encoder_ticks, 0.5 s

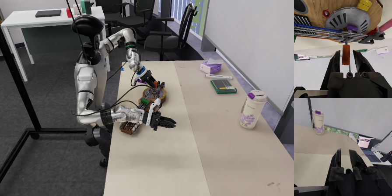R joints -9 -64 -5 -9 50 22 -15, 376 -322 166, 97 -16 -16, -12 -96 25, 21. L joints -109 58 -116 -33 49 10 -51, 317 73 105, 66 -10 -75, 19 98 4, 32. Camera 257 -963 768, 1 81 -59, 100 -2 0
1941,1320,1991,1942,2615,2296,1880,21,811,2710,723,1674,2610,2157,1473,32

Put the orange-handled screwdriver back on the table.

1941,1320,1991,1942,2615,2296,1880,21,768,2668,739,1750,2514,2057,1487,33
